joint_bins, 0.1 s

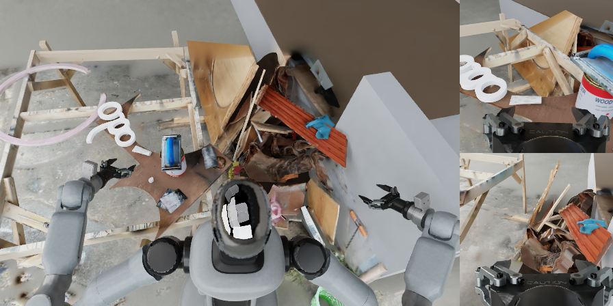R joints -125 39 110 94 43 -22 -74, 298 -564 156, 72 39 -58, 48 -88 0, 101. L joints 129 -28 -105 -114 -67 37 27, 425 456 162, 77 -27 -58, -33 -94 -1, 90. Camera -187 41 1190, 54 -3 -84, -1 -100 2

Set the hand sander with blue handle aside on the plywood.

128 128 128 128 128 128 128 255 149 133 108 113 93 132 89 140
